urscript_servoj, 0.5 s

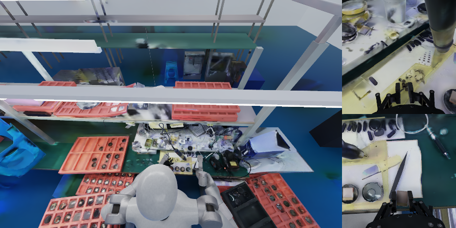R joints -23 36 -7 -128 71 53 -49, 333 -250 61, 52 1 -85, -1 -100 -2, 20. L joints -5 26 47 -97 -24 21 4, 421 -14 37, 66 -56 -49, -65 -76 0, 14. Camera -56 -49 1276, 65 3 -76, 3 -100 -1
servoj([-0.4026, 0.6267, -0.1290, -2.2338, 1.2348, 0.9254, -0.8531]) # right
rq_move(182) # right
servoj([-0.0909, 0.4565, 0.8143, -1.6915, -0.4176, 0.3579, 0.0759]) # left
rq_move(203) # left

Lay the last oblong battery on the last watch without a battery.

servoj([-0.2795, 0.7716, -0.3295, -2.2713, 1.2205, 0.9402, -0.7629]) # right
rq_move(221) # right
rq_move(201) # left
